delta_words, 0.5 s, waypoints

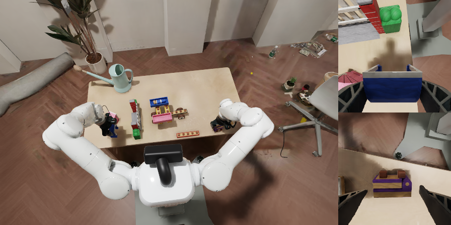R 324 1250 551, 0 100 0, -95 0 -31, 81. L -390 1153 482, 17 99 -1, 1 -1 -100, 61. Camera 1304, -2 89 46, 100 2 0

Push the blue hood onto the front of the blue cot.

R right 0 tipaway 0 open 1 L right 54 up 69 away 45 ccw 3 close 41
